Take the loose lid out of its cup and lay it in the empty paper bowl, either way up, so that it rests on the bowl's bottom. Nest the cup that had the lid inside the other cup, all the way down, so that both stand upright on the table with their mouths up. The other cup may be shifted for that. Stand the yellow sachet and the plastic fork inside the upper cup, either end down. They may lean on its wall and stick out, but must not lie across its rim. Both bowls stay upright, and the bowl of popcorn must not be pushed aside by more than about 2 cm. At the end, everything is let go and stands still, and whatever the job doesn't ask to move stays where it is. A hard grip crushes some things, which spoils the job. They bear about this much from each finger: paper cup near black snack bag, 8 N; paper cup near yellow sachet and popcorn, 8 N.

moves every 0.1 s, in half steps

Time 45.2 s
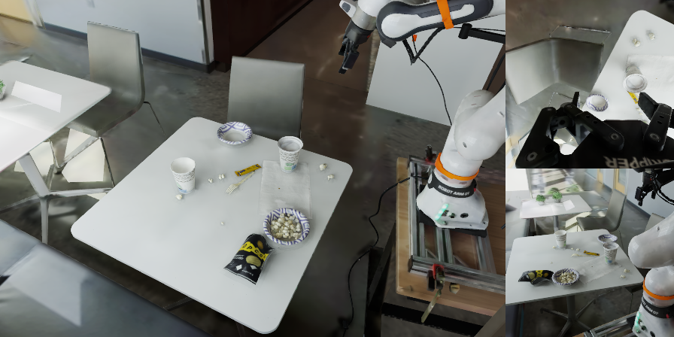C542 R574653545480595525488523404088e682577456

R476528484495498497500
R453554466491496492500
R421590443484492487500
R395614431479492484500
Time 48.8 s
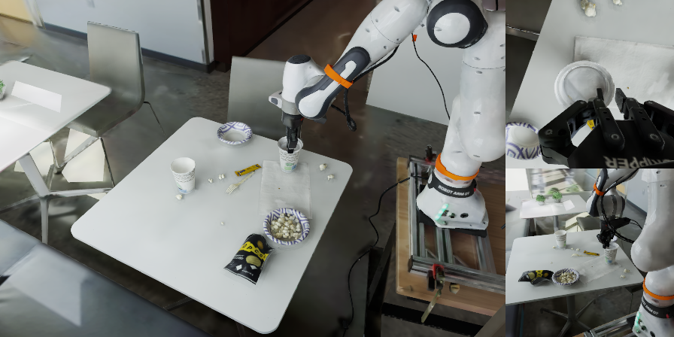C542 R534721516501600500502500400025e617582475

R512504490
R508502491
R508500491
R508500491
R508500491
R508500494
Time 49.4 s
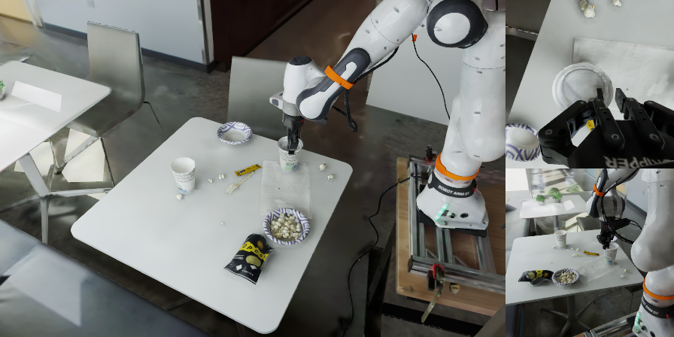C542 R535722515501600500503500400025e617582475

R506498495
R505494496
R503494497
R502494499
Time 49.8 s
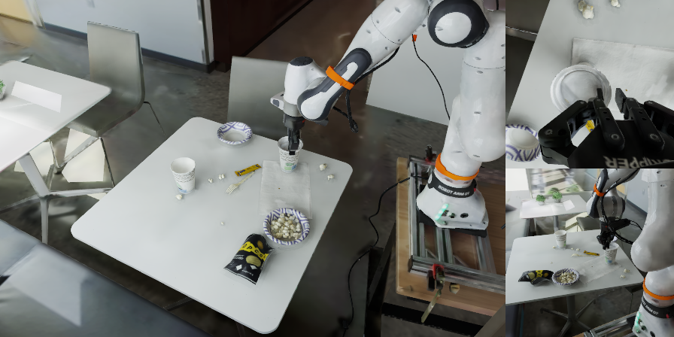C542 R535722515500600500503500400025e617581474

R502496499
hold
hold
hold
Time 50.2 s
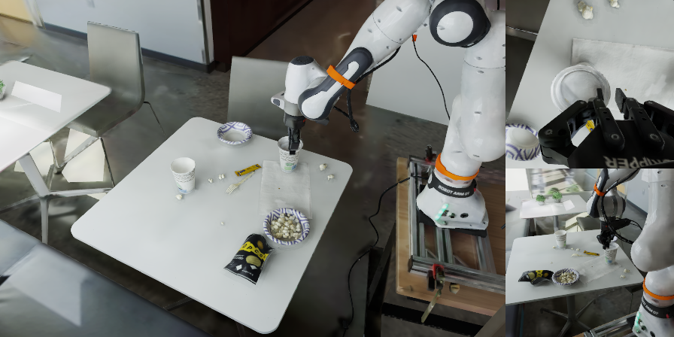C542 R536721514500600500503500400025e618581474

R500502500500500500474
R498502501500500500474
R498500501500500500476
R498500501500500500487
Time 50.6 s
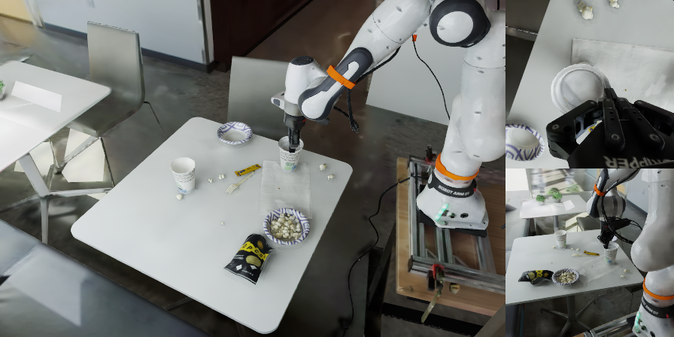C542 R536721514500600500503500400002e618581474

hold
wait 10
R498472501
R498442501
R475424521501498502498
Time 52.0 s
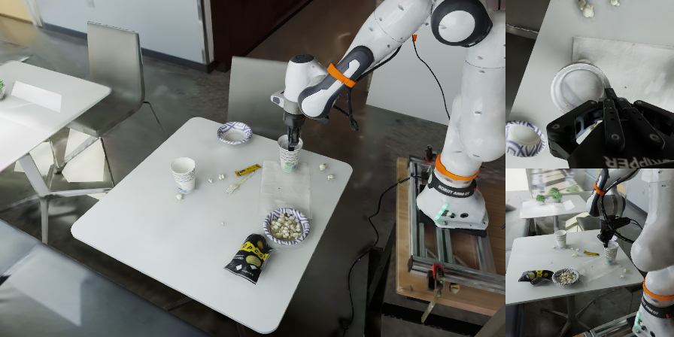C542 R534718515499600500503500400002e619581474

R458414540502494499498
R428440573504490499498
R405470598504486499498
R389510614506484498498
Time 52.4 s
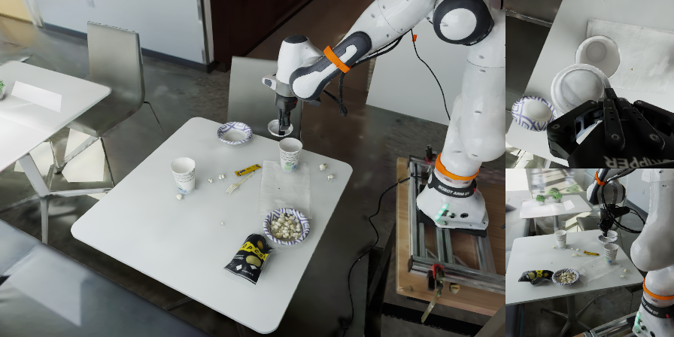C542 R524707523495600501507502400002e618581476

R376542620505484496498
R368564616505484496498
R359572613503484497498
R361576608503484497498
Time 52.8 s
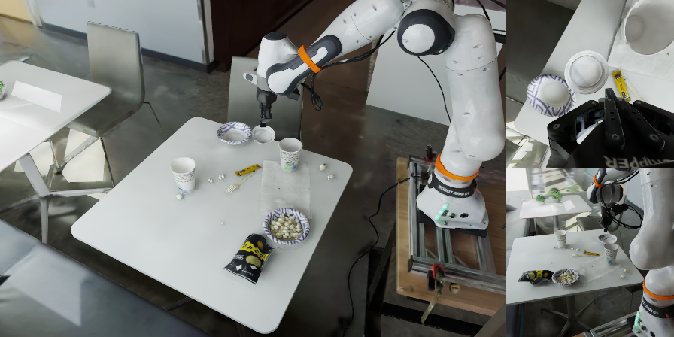C542 R507712540493600504514505401000e604592483

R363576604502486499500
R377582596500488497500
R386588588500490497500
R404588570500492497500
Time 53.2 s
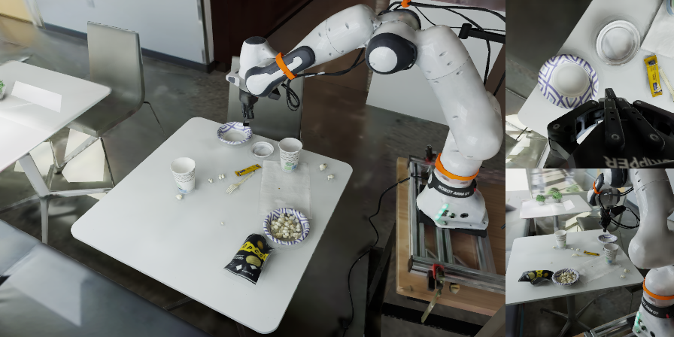C542 R492721554492600505519507402000e592609492

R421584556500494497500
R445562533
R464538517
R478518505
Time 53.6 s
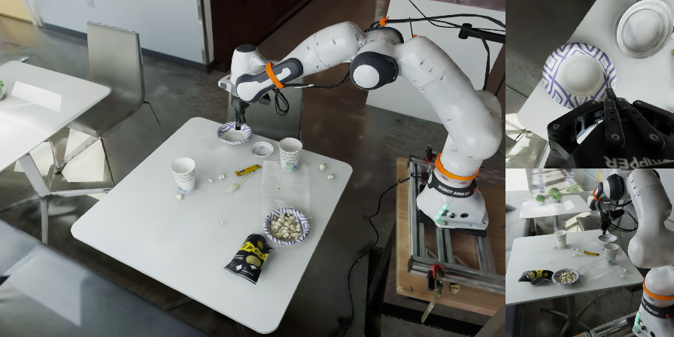C542 R485730559491599506521507402000e586622497

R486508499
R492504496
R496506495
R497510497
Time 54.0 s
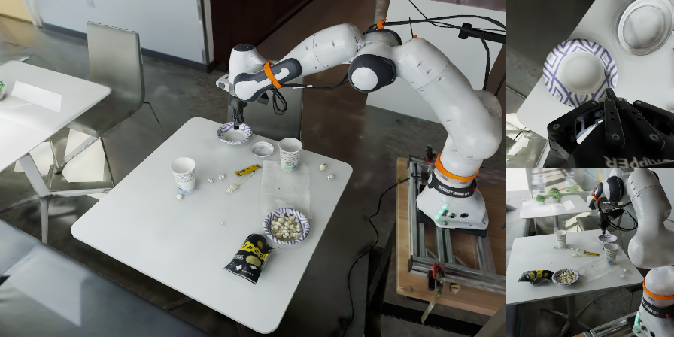C542 R484729559492600505521506403000e586624497

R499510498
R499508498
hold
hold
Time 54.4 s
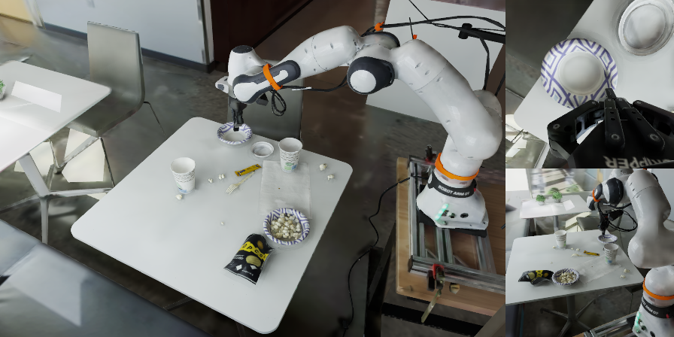C542 R483731559493600505522506403000e585626497

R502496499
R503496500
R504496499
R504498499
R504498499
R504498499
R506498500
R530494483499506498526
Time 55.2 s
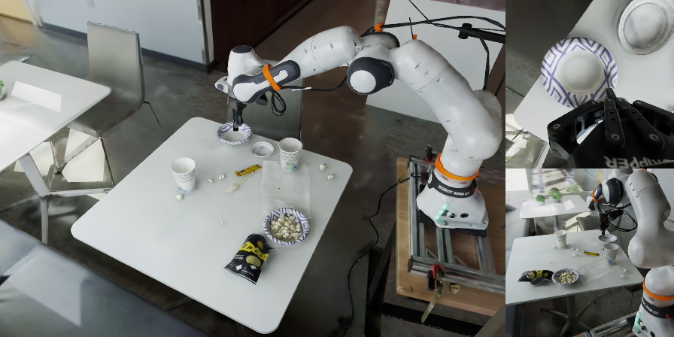C542 R483731559493600505522506403001e585625497

R553490463496514495526
R585486436495524494524
R607478416494532492514
R619476405495534494505
